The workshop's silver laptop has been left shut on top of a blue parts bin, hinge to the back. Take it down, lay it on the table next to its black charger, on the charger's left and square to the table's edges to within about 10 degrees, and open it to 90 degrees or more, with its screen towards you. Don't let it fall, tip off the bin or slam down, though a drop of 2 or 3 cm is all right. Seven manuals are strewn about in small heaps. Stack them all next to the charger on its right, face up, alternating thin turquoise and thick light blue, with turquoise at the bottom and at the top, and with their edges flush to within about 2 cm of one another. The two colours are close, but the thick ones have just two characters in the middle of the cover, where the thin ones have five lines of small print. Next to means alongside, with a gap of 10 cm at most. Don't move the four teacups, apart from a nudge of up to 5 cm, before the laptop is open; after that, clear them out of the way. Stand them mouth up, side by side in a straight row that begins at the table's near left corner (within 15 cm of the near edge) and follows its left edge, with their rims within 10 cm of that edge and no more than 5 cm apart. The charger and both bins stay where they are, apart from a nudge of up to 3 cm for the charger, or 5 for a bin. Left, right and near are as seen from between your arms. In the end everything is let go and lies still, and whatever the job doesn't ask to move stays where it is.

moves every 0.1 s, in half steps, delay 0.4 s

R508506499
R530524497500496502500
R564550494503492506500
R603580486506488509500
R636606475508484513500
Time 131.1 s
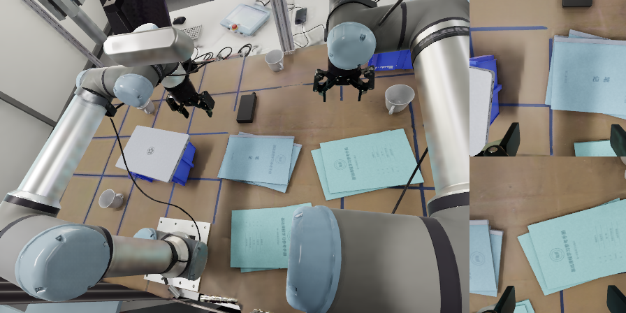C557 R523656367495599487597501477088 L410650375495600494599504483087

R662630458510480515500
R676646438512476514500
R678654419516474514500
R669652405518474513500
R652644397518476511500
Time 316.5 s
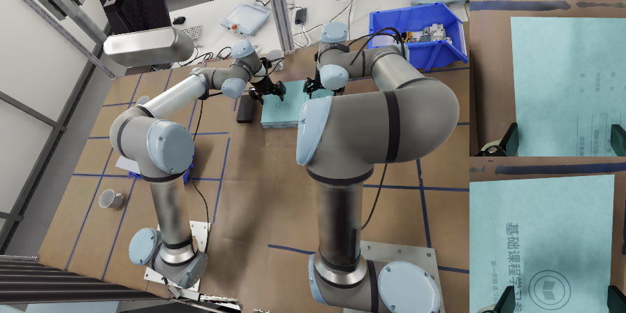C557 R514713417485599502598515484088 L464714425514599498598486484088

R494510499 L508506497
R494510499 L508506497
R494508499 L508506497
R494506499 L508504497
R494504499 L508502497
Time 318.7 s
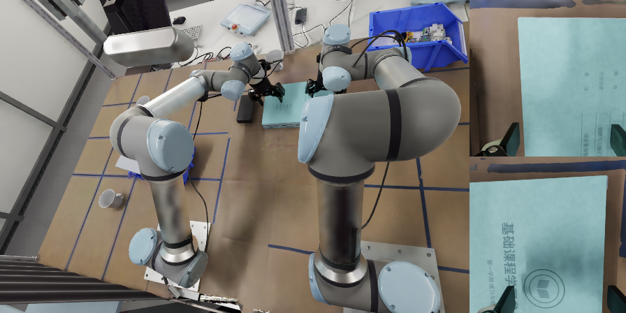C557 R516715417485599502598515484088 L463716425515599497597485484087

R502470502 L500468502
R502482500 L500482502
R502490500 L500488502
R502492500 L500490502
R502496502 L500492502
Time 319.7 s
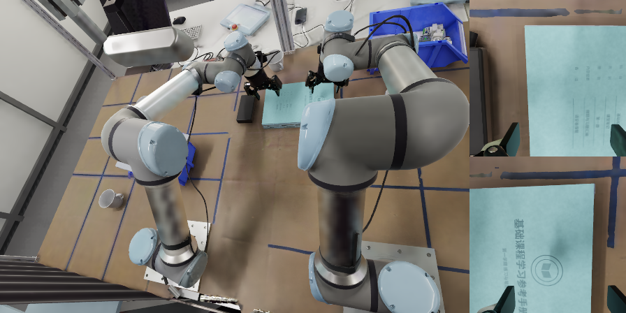C557 R517704416485599502598516484088 L462705426515599498597485484087

L462496514498502500500
L418486529496504501500
L363476544494506501500
L306462555490506502500
L252450559488508500500
L294460544490506500500
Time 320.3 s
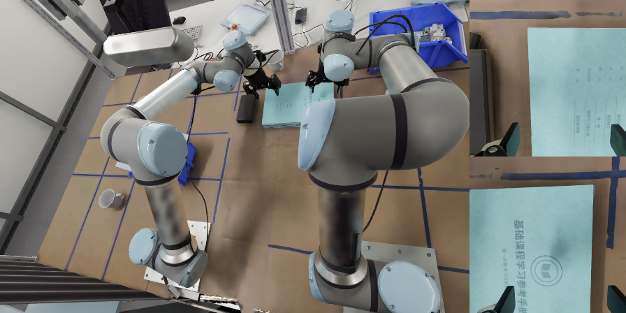C557 R517704416484599502598516484088 L460704427515599498597485484087

L259452538490508498500
L227442525487510496500
L276454515489508496500
L235444499487510494500
L305458494491506495500
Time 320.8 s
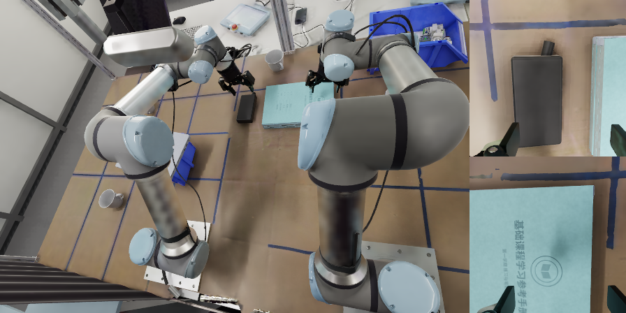C557 R517704417484599502598516484088 L433699435515599493597484481087

L260446477491508491500
L222432455490510485500
L270444455490508487500
L240434432491508483500
L313452442494506487500
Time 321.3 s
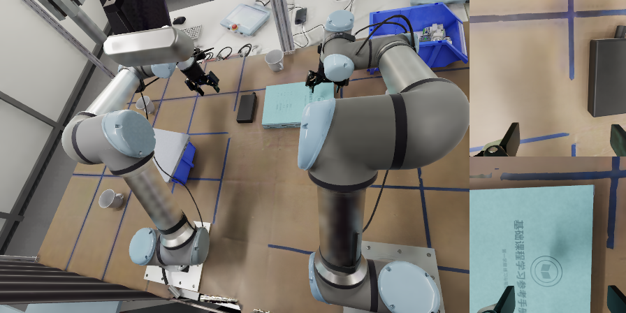C557 R517704417485599502598516484088 L396691437516598487596481478087

L283440419493506483500
L264430391495508479500
L309442406495506481500
L298434384499506478500
L303430367500506476500
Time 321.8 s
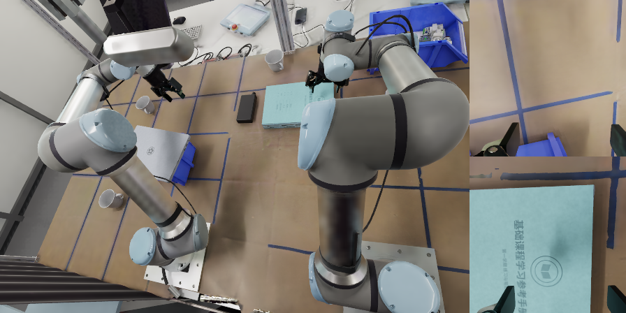C557 R517704417485599502598516484088 L360681430522596481593473475087

L300424349502506471500
L349440376503504477500
L363442374504504477500
L382444379507504479500
L394448381507502479500
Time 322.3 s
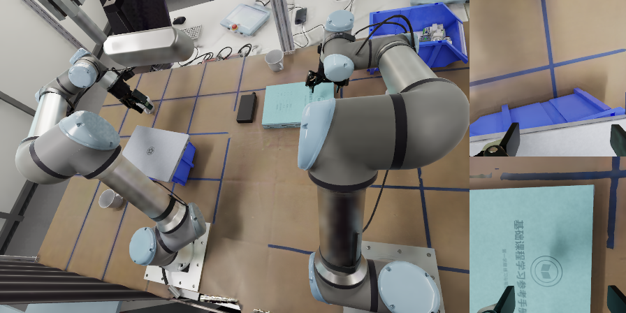C557 R517704417485599502598516484088 L328671415532592479589463473087

L413454394507502481500
L436466417506502485500
L461478445505502491500
L479488467
L489496483
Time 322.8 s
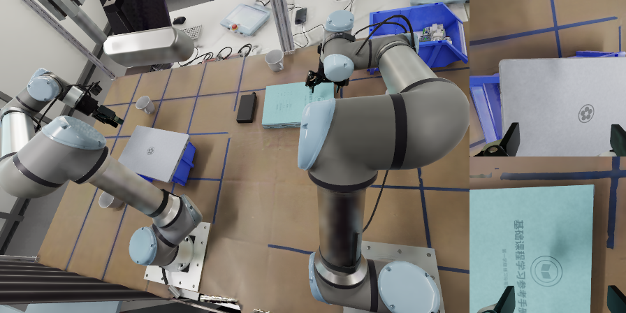C557 R517704417485599502598516484088 L307662396542589481583454470087

L497500492
L499502496
hold
R490496502500502500500
R459488507502504500500
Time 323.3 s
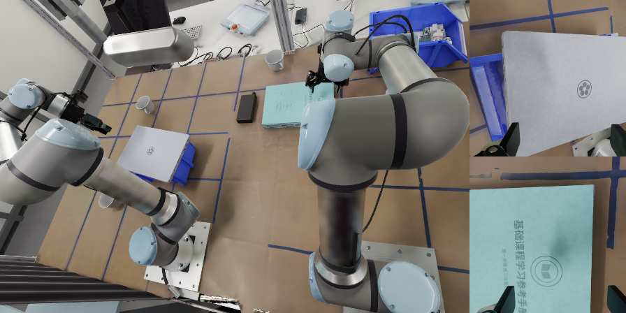C557 R517704417485599502598516484088 L300658388546587482581451468087

R409476514504506501500
R350460522509508503500
R285444524511510504500
R223428515515512508500
R270440508511510506500
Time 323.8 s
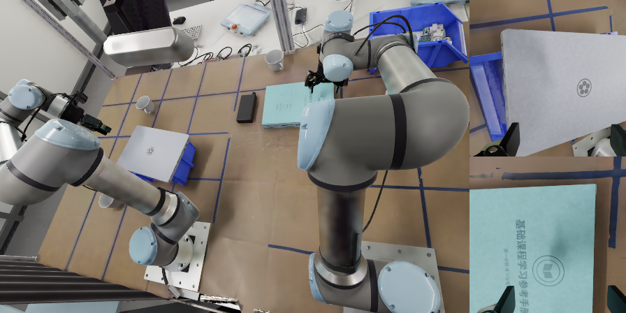C557 R516704417485599502597516484088 L300658387546587482581450468087

R229432492512510510500
R300450489509508509500
R246436471510508513500
R306450474507506509500
R245432447508508515500
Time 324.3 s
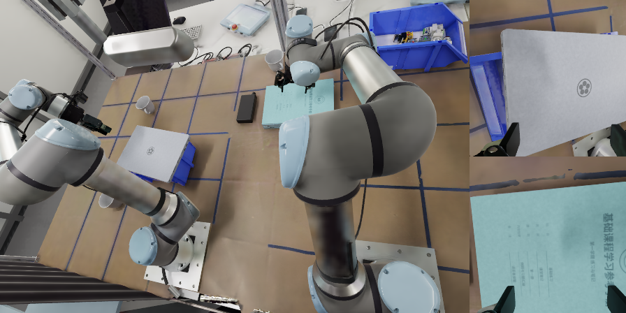C557 R485696419483598509596519480088 L300658387546587482581450468087

R302446454506506511500
R243428423507508517500
R302444436506508513500
R248428402505508519500
R307444421504506515500
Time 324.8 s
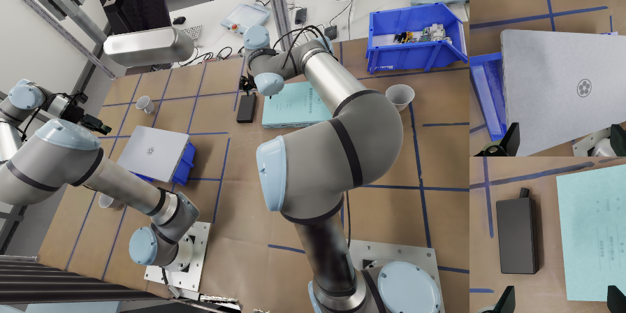C557 R451687416478597514594525477088 L300658387546587482581450468087

R261428384503508520500
R317444407501506516500
R280430373499506520500
R332446399499504516500
R305434369499504520500
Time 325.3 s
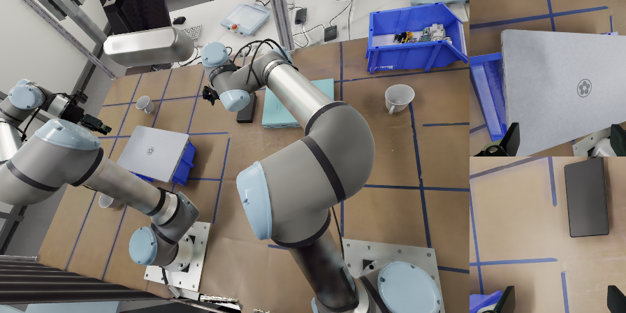C557 R418677404471594518591533474088 L300658387546587482581451468087

R296428346497504523500
R336442372497504519500
R339442365497504519500
R363448376495502517500
R389458396496502513500
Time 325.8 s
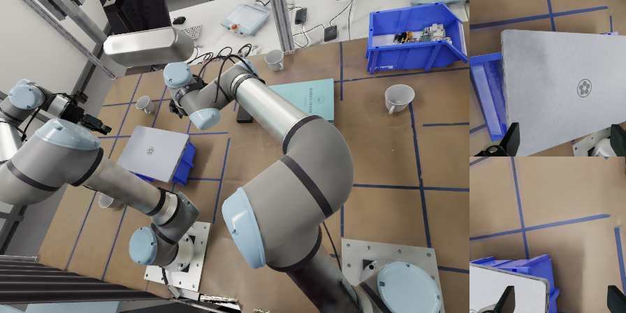C557 R388668388463591519587541472088 L300658387546587482581450468087

R421470425497502509500
R452482455
R474492476
R488496490
R493500495
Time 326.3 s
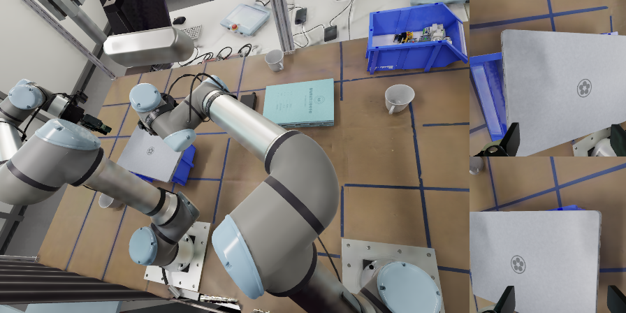C557 R365659368455587518582549469088 L300658387546587482581450468087

hold
hold
hold
hold
hold
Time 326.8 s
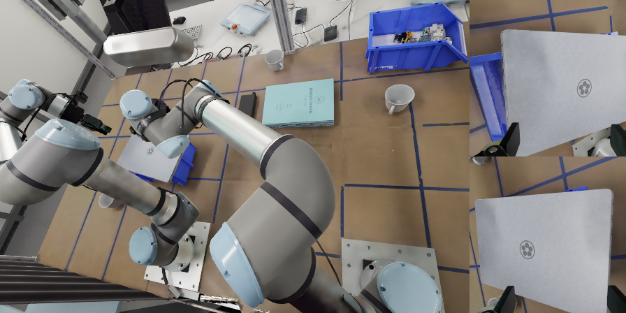C557 R361657364454587518581550469088 L300658387546587482581450468087

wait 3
R502512502 L500512500
R502524500 L500524500
R500536500 L500536500
R500542498 L500542500
R500546498 L500546500
R500548498 L500548500
R500550498 L500550500
R500552498 L500550500
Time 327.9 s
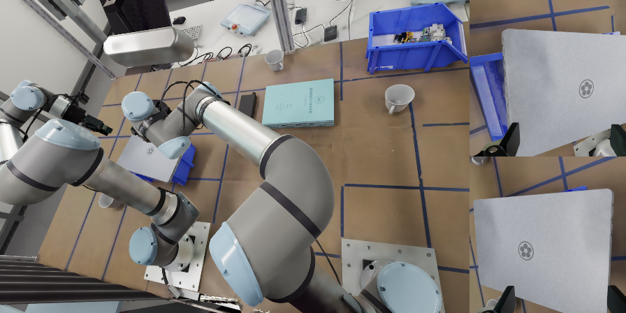C557 R361660364454587518581550469088 L300660387546587482581451468087

R500552498 L500550500
R500552498 L500550500
R500552498 L500552502
R500542498 L500542502
R500542498 L500542502
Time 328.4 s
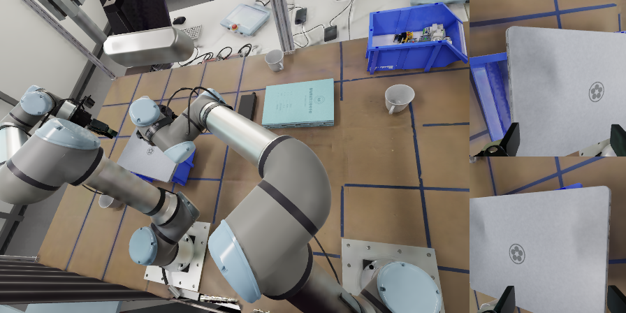C557 R361667364454587518581550469088 L300667387546587482581451468087

R500544498 L500542500
R500542498 L500542500
R500542498 L502540500
R500540498 L502538500
R500534498 L502532500
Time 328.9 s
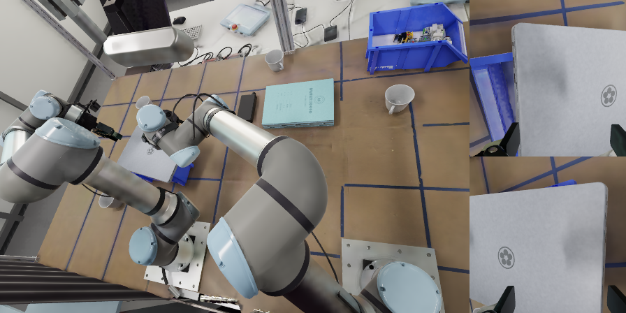C557 R361673364454587518581550469088 L300674387546587482581451468087

R500530498 L500528500
R500524498 L500524500
R502522498 L500522500
R502520498 L500520500
R502520498 L500520500
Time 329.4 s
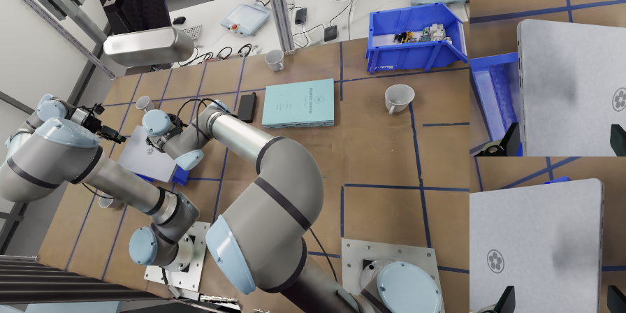C557 R360679364454587518581550469088 L300679387546587482581451468087

R500520498 L500520500
R500520498 L502520500
R500526498 L502524500
R500530498 L502528500
R500526498 L500524500
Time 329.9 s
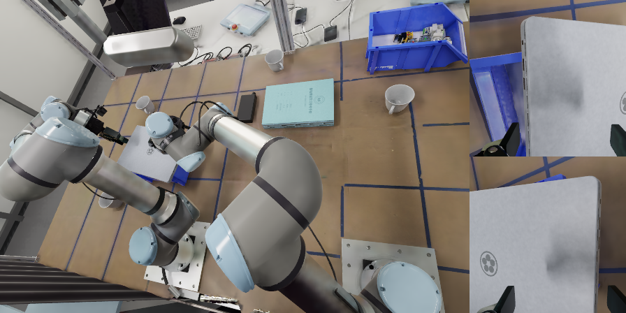C557 R361682364454587518581550469088 L300683387546587482581451468087

R500526498 L500526500
R500526498 L500526500
R500526498 L500526500
R498526498 L502526500
R496526499 L504526499
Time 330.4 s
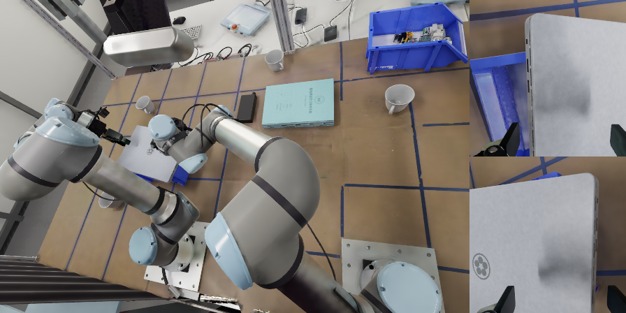C557 R361685364454587518581550469088 L300686387546587482581451468087

R496524499 L506522499
R492518499 L510518496
R490514502 L512514496
R488510502 L514510496
R486506502 L514506496
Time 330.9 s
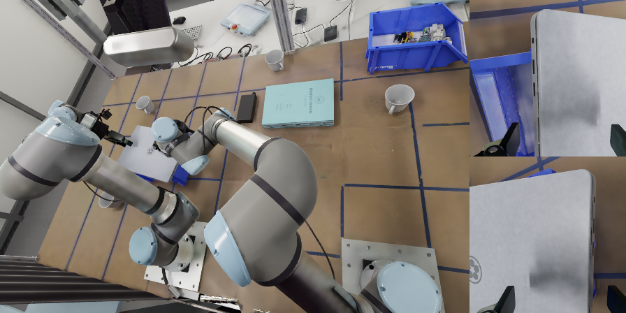C557 R360689364454587518581550469088 L300689387546587482581451468087

R486504502 L514504496
R488502502 L514502496
R488502502 L512502496
R490502500 L510500498
R492502499 L508500499
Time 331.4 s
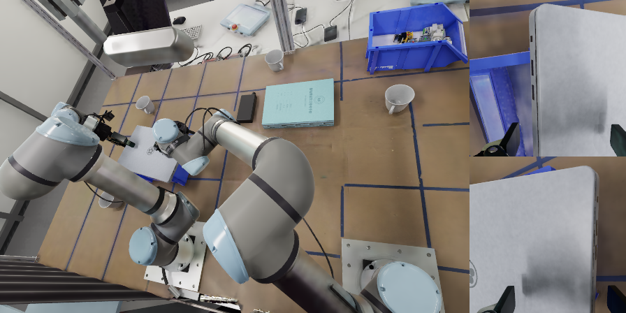C557 R359691365454587518581550469088 L302692387546587482581450468087

R492502499 L508498499
R492500499 L508498499
R490500500 L510498498
R490500500 L510498498
R490500500 L510500498
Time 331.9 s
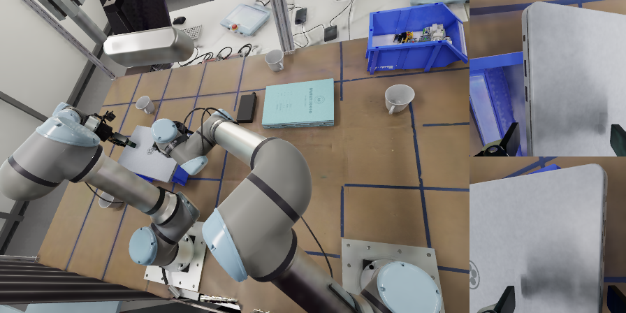C557 R358691365454587518581550469088 L303692386546587482581450468087

R490500502 L510500496
R490500502 L510500496
R492500501 L510498496
R492500499 L510498498
R492500499 L508498499
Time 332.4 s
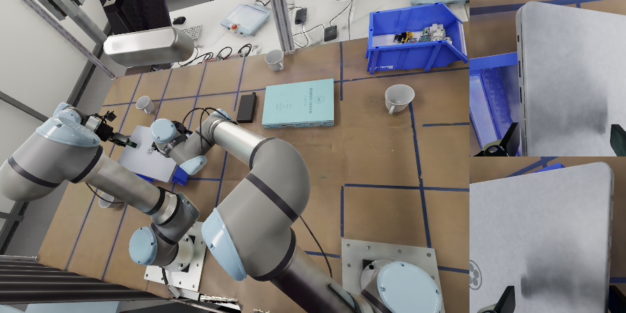C557 R357691366454587518581550469088 L304692386546587482581450468087

R492500499 L508498499
R494500499 L506498499
R496500499 L504500499
R496500499
R498500498
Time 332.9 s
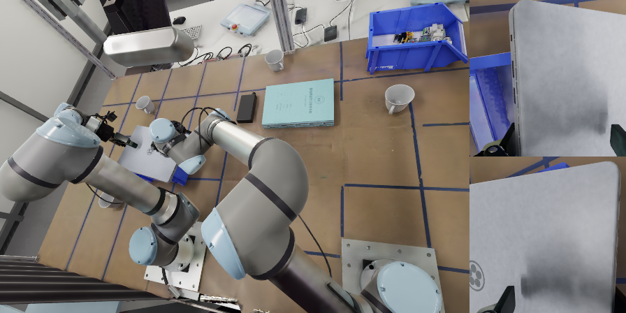C557 R356691366454587518581550469088 L305692385546587482581450468087

R498500498
R497500496
R497500496
R497500496
R496498499 L502498500
R496498499 L504498499
R496496499 L504496499
R496494499 L504492499
R496488499 L504490499
R496484499 L504486499
R496478499 L504482499
R494472499 L502478500
R494460499 L502470500
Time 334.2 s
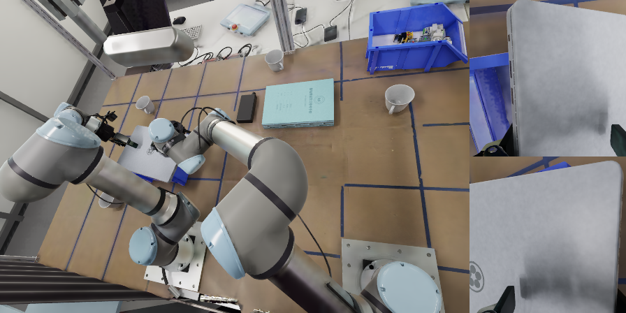C557 R356692366454587518581549469088 L305692385546587483581451468088

R494450499 L502462500
R494444499 L502456500
R494440499 L502452500
R494444499 L502456500
R493448497 L502460500
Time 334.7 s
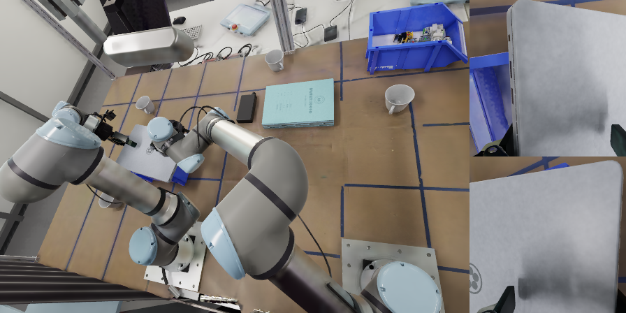C557 R356690366455587518581549468088 L306689385546587482581451468088

R493458497 L502470500
R493468497 L504480499
R495476497 L504488499
R495480497 L504492499
R495484497 L502496500
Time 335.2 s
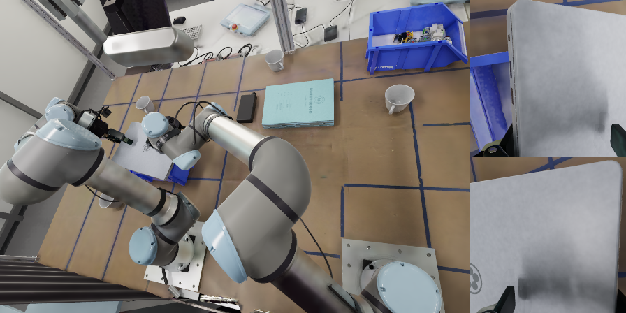C557 R356684366455587518581549468088 L306683385546587482581451468088

R494484499 L502496500
R494486499
R494486499
R499486508 L507498509
R505488519 L513498516498498498500
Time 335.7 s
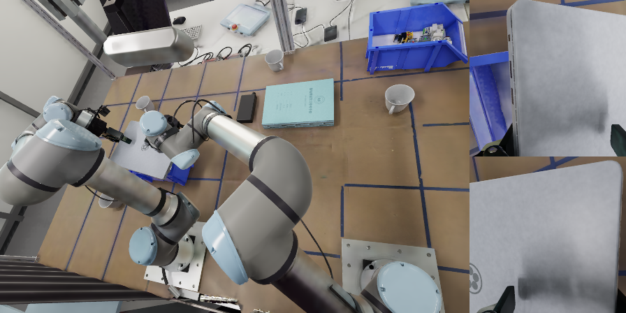C557 R356682366455587518581549468088 L306681385546587482581451468088

R510488525500498502500 L516498522
R513488532 L518500527
R516490536500496502500 L521500529500496498500
R516492538 L521502533
R516494540500494502500 L524502535
R517494542500494502500 L524502537500496498500
R517494542500494502500 L524502537
R517494542 L524500535500496498500
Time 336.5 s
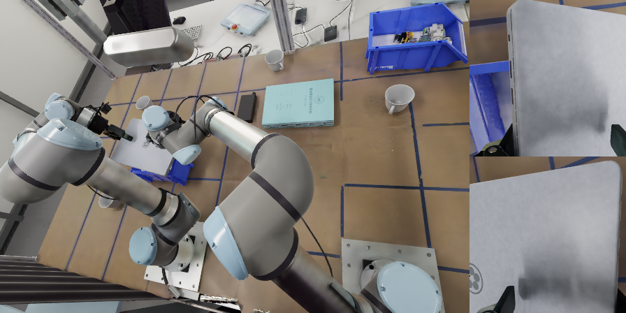C557 R358682370454587517581549469088 L307681389546587483581451469088

R517492542 L524500535500496498500
R517492542500496502500 L524500537500494498500
R517492542500494502500 L524500537
R517492542500494502500 L524502537
R517492542500494502500 L524502537498496500500
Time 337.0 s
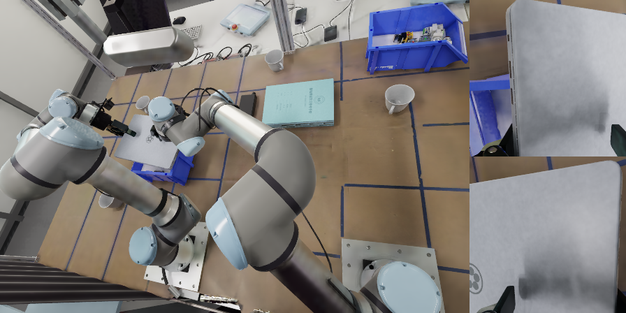C557 R361682377454587516582549471088 L310681394547587484582450471088

R517494542500494502500 L524502537498496500500
R517494542502494502500 L524502537
R516494538 L524500535500496498500
R516494538 L524500535
R516492538500496502500 L524500535500496498500
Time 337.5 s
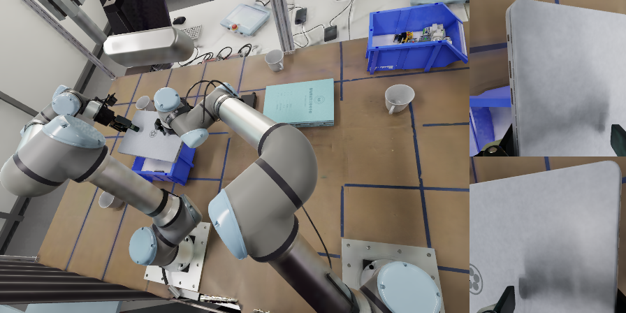C557 R365682383454587515583549472088 L313681399547587485582450473088

R516492540 L524500537500494498500
R516492540500494502500 L524502537
R517494542500494502500 L524502537
R517494542500494502500 L524502539500496500500
R517494542500494502500 L524500539
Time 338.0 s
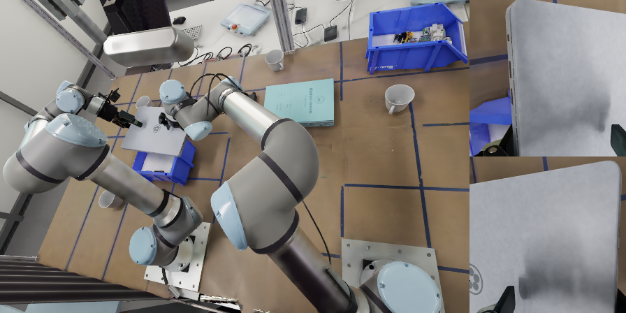C557 R368682389453587514583549474088 L317681404547587485583450475088

R514494538 L522500535500496500500
R514494538 L524500535
R514494538500496502500 L524500535500494498500
R514494538500494502500 L524502537
R514494540500494502500 L524502537
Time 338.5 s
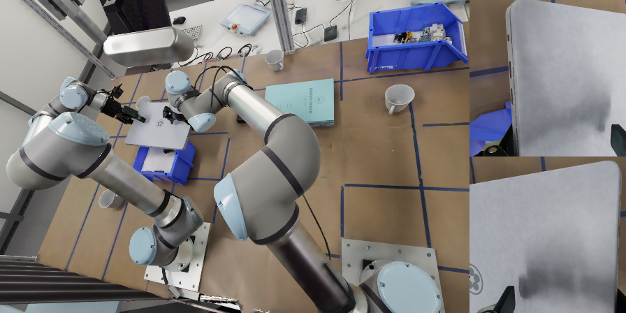C557 R372682396453587513584549476088 L320682409548587487584450477088

R516492540500494502500 L524502539500496498500
R516492540500494502500 L524500539
R516492540500494502500 L526500538500496500500
R514494538 L524500535
R514494538 L524502535500494500500
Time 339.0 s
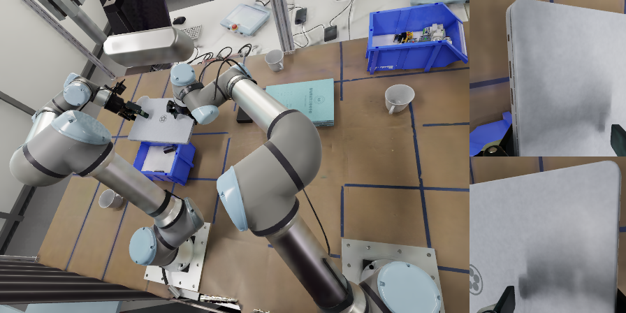C557 R375682402453587512584549478088 L323682415548587488584450479088

R514494538502496502500 L524502535
R514494540502494502500 L524502537
R514494540500494502500 L524502539500496498500
R514494540500494502500 L524502539
R514494540 L526502538500496498500
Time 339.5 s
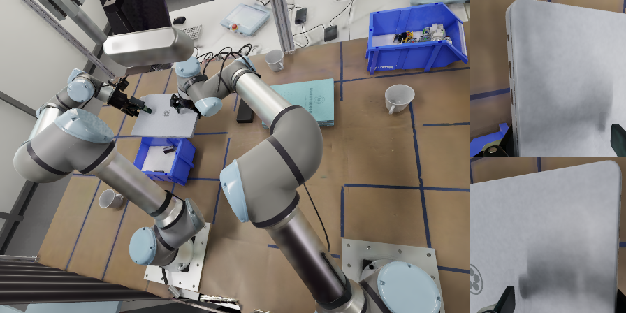C557 R378682409452587511585549480088 L326682420548587489585451480088

R516496540500494502500 L526502538
R514496536 L524500535500496498500
R514500536 L524506535
R512506535 L524512535500496500500
R512510535 L524516535
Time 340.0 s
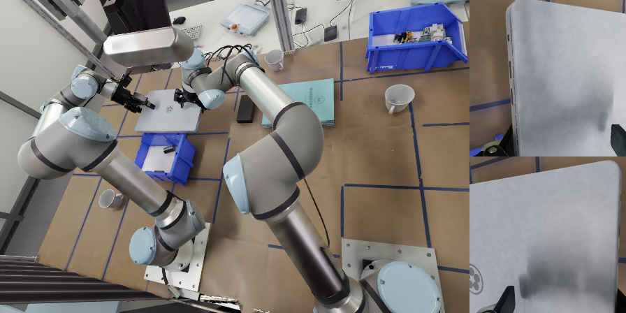C557 R382682415452587510585549482088 L329682425549587490585450482088

R512514535500496502500 L524520535
R512514535 L524522537500496500500
R512516535 L524522537
R511514533 L522522535
R508520527 L521528529
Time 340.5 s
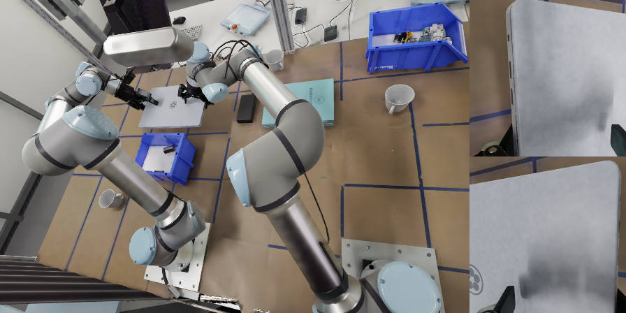C557 R385684421452587509586549483088 L332683430549587491585450484088

R505526521 L518532525
R503532518 L516538522
R502536516 L513542520
R502538514 L513544518
R502538514 L513548516
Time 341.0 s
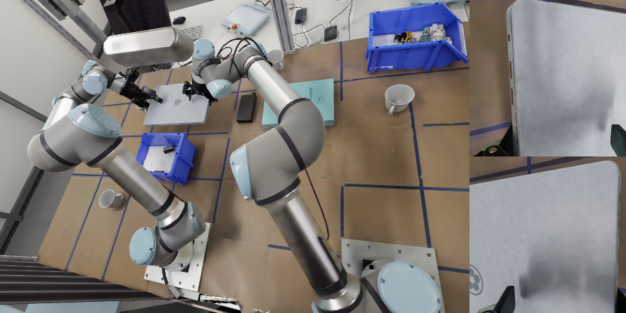C557 R388687426452587508586549484088 L334687435548587491586451485088

R502540514 L513548516
R500534510 L512540514
R499534506 L510542511
R496536503 L509542507
R496540501 L507546505
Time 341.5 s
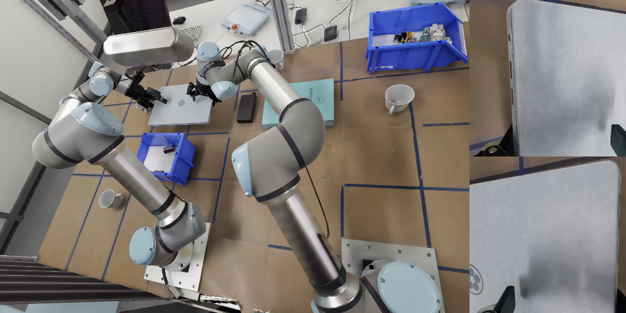C557 R389693429452587508586549484088 L336693438548587492586451485088

R494542499 L507548503
R494544499 L507550503
R494546499 L507552503
R494546499 L507552503
R494540499 L505546503
